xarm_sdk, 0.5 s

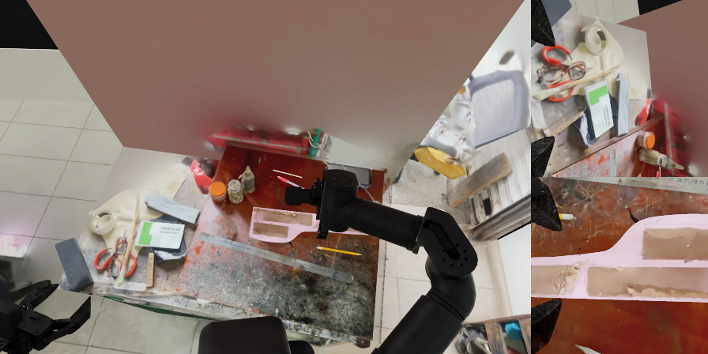R 463 -244 48, 1 0 -100, 99 -17 1, 79. L 274 440 170, 76 -31 -57, -38 -93 0, 95. Camera 79 -38 1092, 48 -3 -88, -6 -100 0
right.set_servo_cartesian([463.1, -243.8, 47.9, 179.4, 0.1, 80.2])
right.set_gripper_position(706)
left.set_servo_cartesian([273.9, 439.6, 170.5, -179.8, -55.0, -22.4])
left.set_gripper_position(850)

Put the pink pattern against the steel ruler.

right.set_servo_cartesian([483.5, -222.4, 38.9, 179.8, 0.2, 80.4])
right.set_gripper_position(721)
